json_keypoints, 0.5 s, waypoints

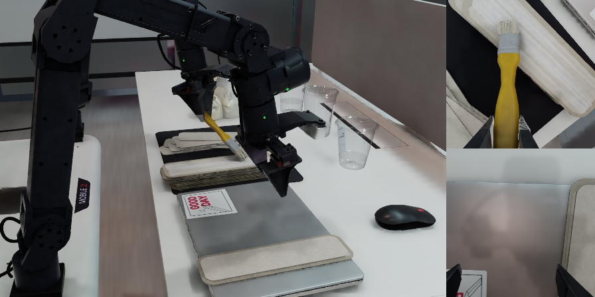R 375 -215 105, 24 2 -97, 9 -100 0, 80. L 311 76 124, 18 -16 -97, -68 -74 -1, 22. Camera 143 -899 475, 19 90 -40, 98 -21 0
{"right": {"points": [346.1, -218.2, 221.9, 370.4, -165.6, 105.5, 379.2, -265.3, 105.3]}, "left": {"points": [289.0, 94.7, 240.1, 297.0, 60.2, 123.6, 325.3, 90.8, 123.9]}}

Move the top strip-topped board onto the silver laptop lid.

{"right": {"points": [346.2, -218.2, 221.9, 370.4, -165.8, 105.5, 379.1, -265.1, 105.3]}, "left": {"points": [325.1, 97.8, 242.0, 339.1, 70.0, 125.7, 353.0, 84.4, 125.7]}}
